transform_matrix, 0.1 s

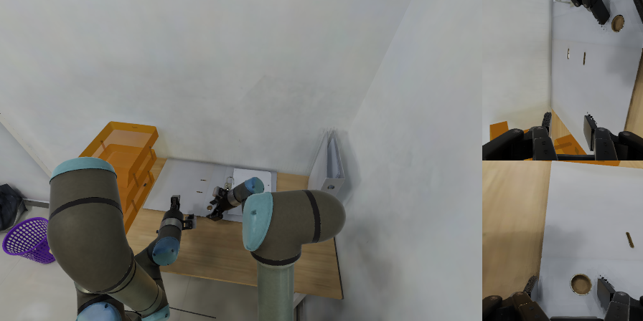R 511 111 19, 5 64 -76, 100 -3 4, 70. L 467 240 132, 87 20 -44, -45 1 -89, 40. Camera -62 -56 986, 69 4 -73, 10 -99 4
right matrix: -0.004 0.999 0.052 0.511 0.765 -0.031 0.644 0.111 0.644 0.043 -0.764 0.019; gripper: 0.070
left matrix: 0.180 -0.453 0.873 0.467 -0.979 0.006 0.205 0.240 -0.098 -0.892 -0.442 0.132; gripper: 0.040

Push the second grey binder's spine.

right matrix: -0.011 0.998 0.064 0.516 0.764 -0.033 0.645 0.111 0.645 0.056 -0.762 0.033; gripper: 0.069
left matrix: 0.181 -0.452 0.874 0.467 -0.979 0.006 0.205 0.240 -0.098 -0.892 -0.441 0.133
